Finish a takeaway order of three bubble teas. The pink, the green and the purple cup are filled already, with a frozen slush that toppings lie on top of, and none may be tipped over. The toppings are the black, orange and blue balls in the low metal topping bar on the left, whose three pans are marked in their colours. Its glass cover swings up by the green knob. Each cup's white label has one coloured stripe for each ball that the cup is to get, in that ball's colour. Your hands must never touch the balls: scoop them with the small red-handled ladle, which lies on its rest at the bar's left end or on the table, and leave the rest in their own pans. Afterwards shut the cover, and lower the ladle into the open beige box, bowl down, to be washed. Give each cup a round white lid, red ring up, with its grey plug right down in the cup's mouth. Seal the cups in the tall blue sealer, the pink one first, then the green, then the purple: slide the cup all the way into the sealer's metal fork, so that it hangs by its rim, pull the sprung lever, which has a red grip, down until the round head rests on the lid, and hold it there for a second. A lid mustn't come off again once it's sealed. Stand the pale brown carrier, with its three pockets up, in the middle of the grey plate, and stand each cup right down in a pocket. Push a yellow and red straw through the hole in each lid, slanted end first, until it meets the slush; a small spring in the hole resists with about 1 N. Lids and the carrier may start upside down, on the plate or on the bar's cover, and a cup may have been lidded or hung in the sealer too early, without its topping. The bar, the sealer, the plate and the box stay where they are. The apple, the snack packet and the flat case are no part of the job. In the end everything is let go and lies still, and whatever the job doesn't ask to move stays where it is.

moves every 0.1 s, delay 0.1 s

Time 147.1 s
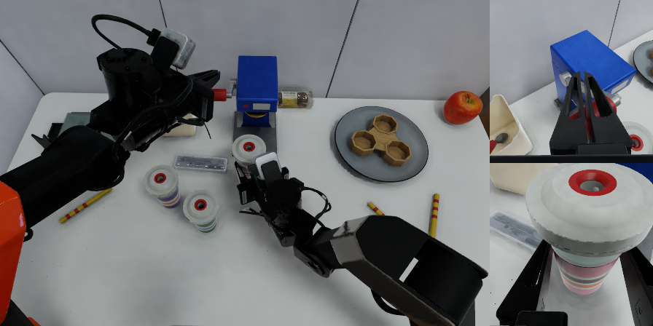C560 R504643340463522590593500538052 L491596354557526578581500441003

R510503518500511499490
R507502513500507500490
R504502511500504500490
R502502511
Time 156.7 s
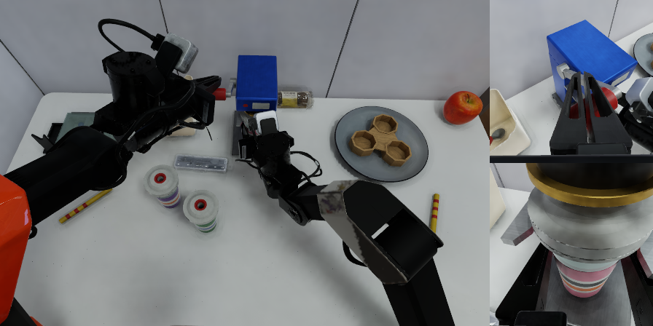C560 R507645366477521595597500524053 L491600354557529577580499441003

R497493489 L499485500504500498500
R498494477 L499488500503500498500
R498494466 L499491500
R498495464 L499493499
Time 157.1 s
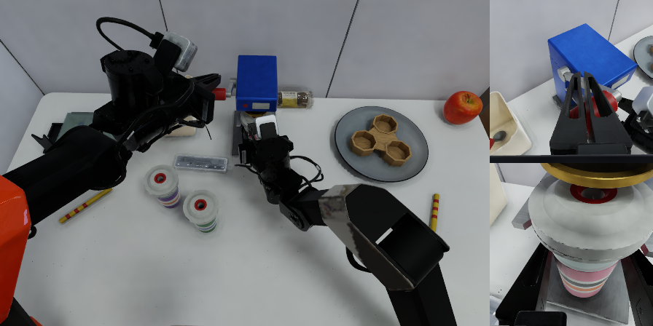C560 R508645359478523595597499523053 L491598354557527577580500441003

R497495469 L500496499
R497493475 L500498500
R497489486503499503490
R497481491503499503490
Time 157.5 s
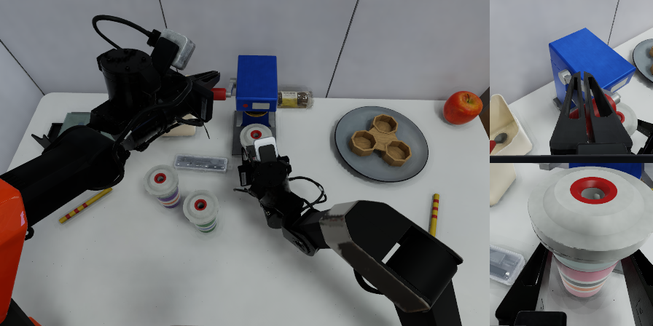C560 R507647349478525594597498524053 L491597354557526578580500441003

R498479493503500503490
R497476493503500503490
R497478494503500503490
R497480494503500503490
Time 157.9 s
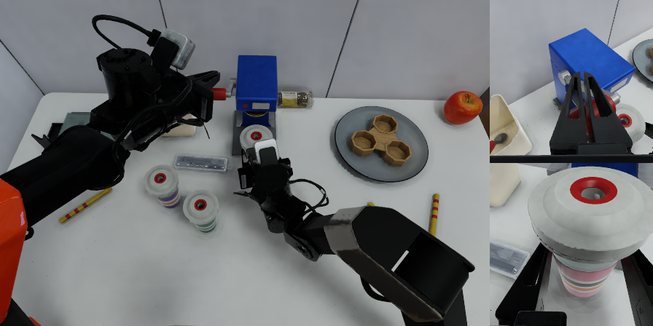C560 R507644347478525594597497523053 L491597354557526578580500441003

R497481495503500503490
R497481495502499503490
R497482495502499503490
R497483496503500504490
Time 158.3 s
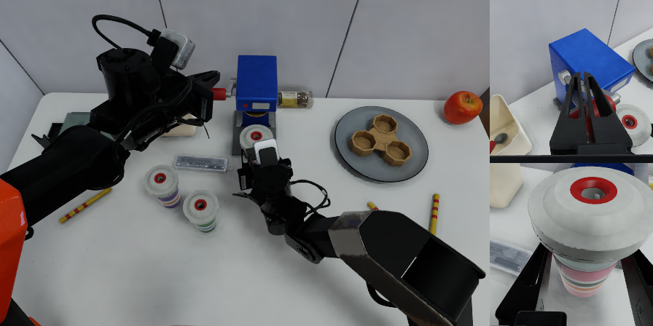C560 R508641345478525594597497523053 L491597354557526578580500441003

R497486497503500504490
R497488499502500503490
R498488500502499503490
R497487500503499503490
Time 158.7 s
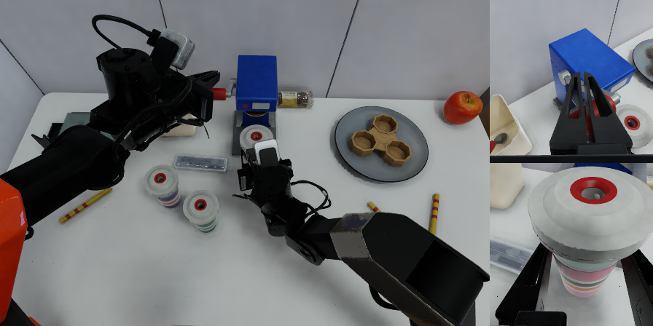C560 R507641345478526594597497523053 L491597354557526578580500441003

R498486500503500503490
R499490500502500502490
R498494500
R498497500
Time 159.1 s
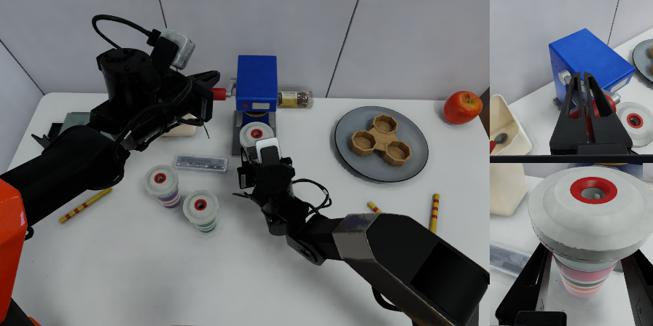C560 R507638345478523595597499523053 L491597354557526578580500441003

R499498500
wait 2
R514499502
R528498503
R540499504
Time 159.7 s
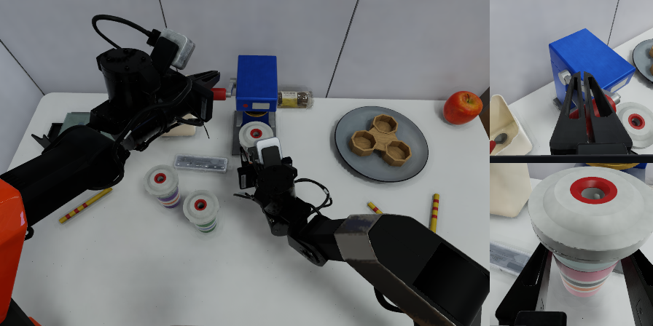C560 R510637344475522594597500526053 L491597354557526578580500441003

R543500505
R541501503
R541501503
R541501503
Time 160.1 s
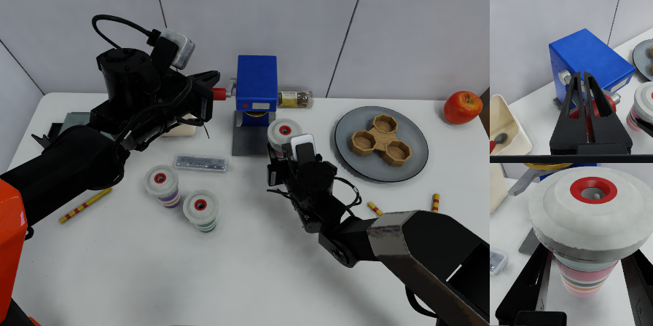C560 R523636345476522594597500525053 L491597354557526578580500441003

R541501503
R541501503
R541501503
R541501505
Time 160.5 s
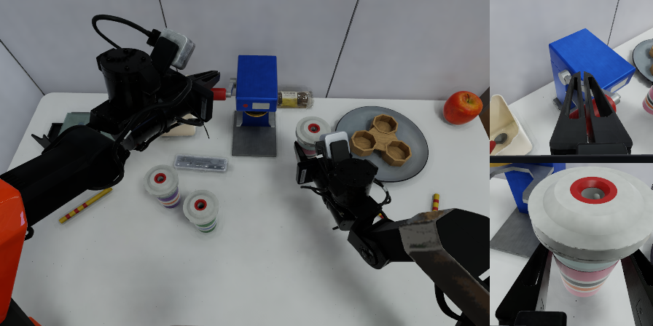C560 R539636346476522594597500525053 L491597354557526578580500441003

R541500507
R540500511
R539500513
R538501516
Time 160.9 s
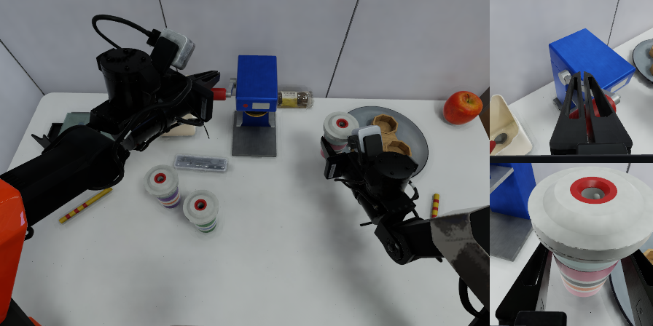C560 R553635350476522594597500525053 L491597354557526578580500441003

R536500519
R535501521
R534502522
R534502523
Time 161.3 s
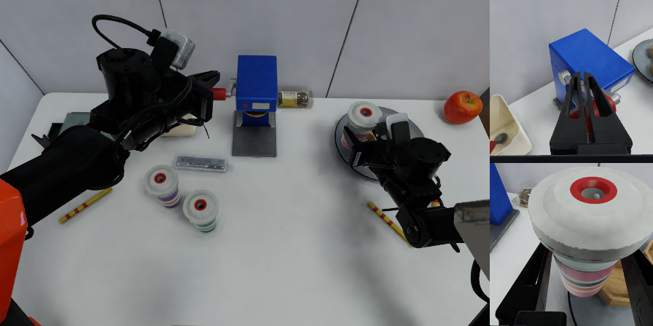C560 R565634357476522595597500525053 L491597354557526578580500441003

R534501523
R534501523
R532502521
R522502514
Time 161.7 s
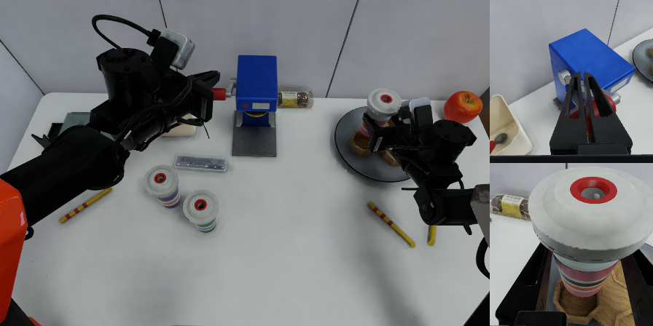C560 R577633365476522595597500525053 L491597354557526578580500441003

R519503512
R517502512
R519503512
R517503510
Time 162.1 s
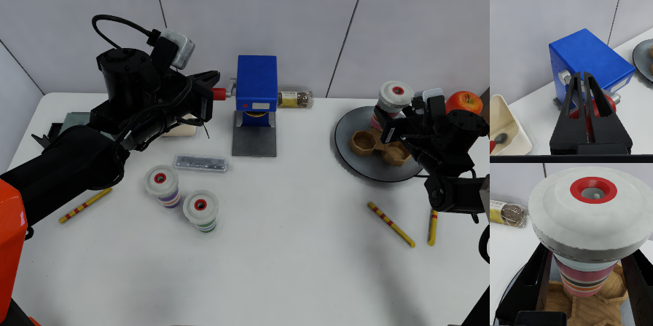C560 R583633369477522595597500524053 L491597354557526578580500441003

R510503506
R508505504
R508507504
R509508505
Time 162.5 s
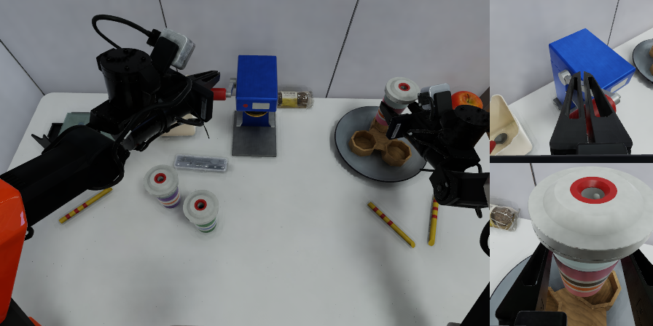C560 R585633371477522595597500524053 L491597354557526578580500441003

R509508505
R508507504
R509506504
R507505503
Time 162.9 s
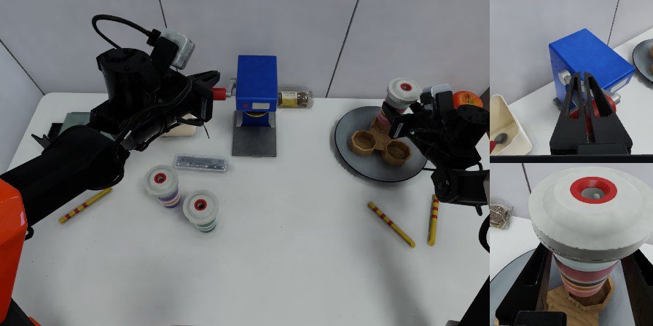C560 R588635373477522595597500524053 L491597354557526578580500441003

R505504502
R503503501
R503503500
R503503500
R503503500
R502503500
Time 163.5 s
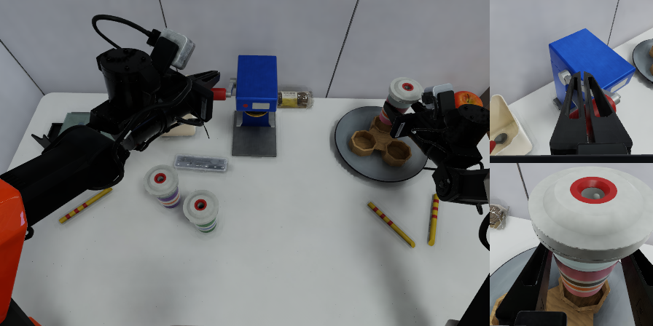C560 R589635373477522595597500524053 L491597354557526578580500441003

hold
hold
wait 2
R500503499
R500506497
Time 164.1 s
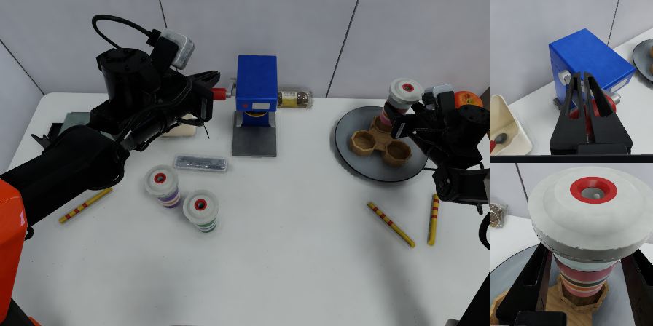C560 R589636373477522595597500524053 L491597354557526578580500441003

R500507497
R500508497
R500508498
R500508498
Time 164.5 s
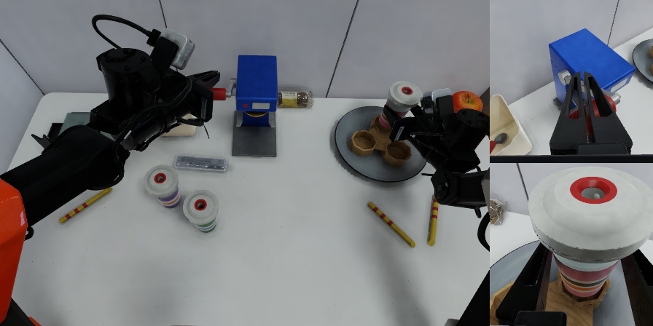C560 R589638372477522595597499524053 L491597354557526578580500441003

R500509499
R500508500
R500507500
R500507499
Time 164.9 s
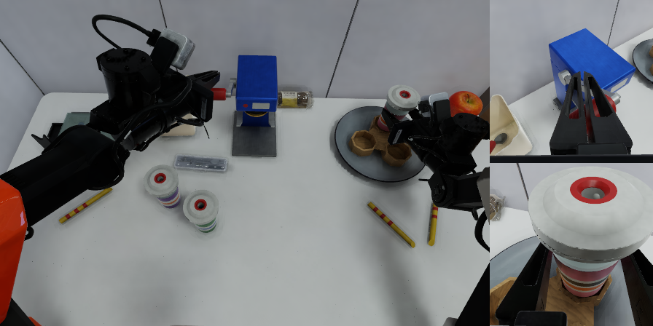C560 R589641372477522595597500524053 L491597354557526578580500441003

R500508499
R500509499
R500511499
R500510499
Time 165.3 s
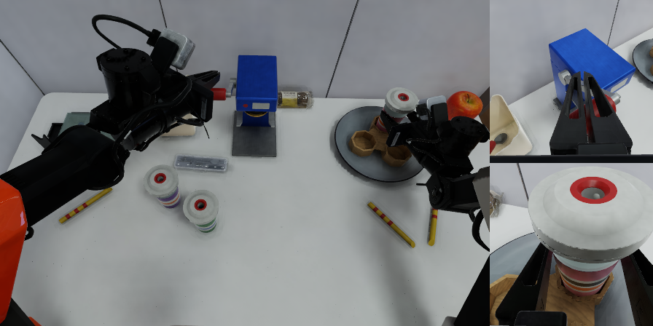C560 R589643372477522595597500524053 L491597354557526578580500441003

R500507499
R500508500
R500508500
R499508499
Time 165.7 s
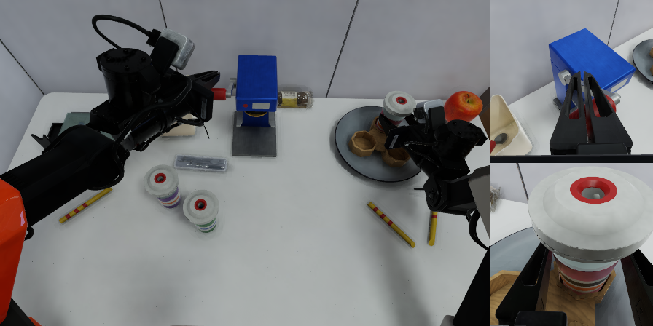C560 R589646372477522595597499524053 L491597354557526578580500441003

R499508499
R500508499
R500508499
R499511499
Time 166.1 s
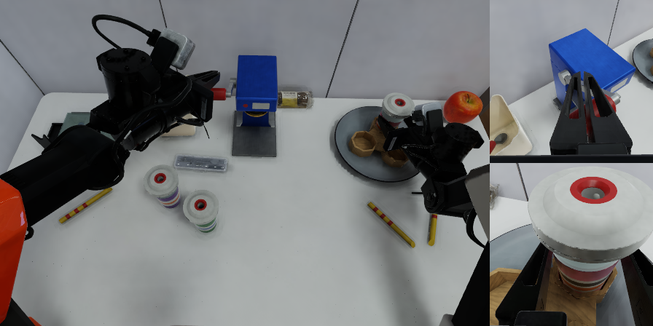C560 R589647373477521595597499524053 L491597354557526578580500441003

R500514499
R500513499
R500512498
R500512498497501501490
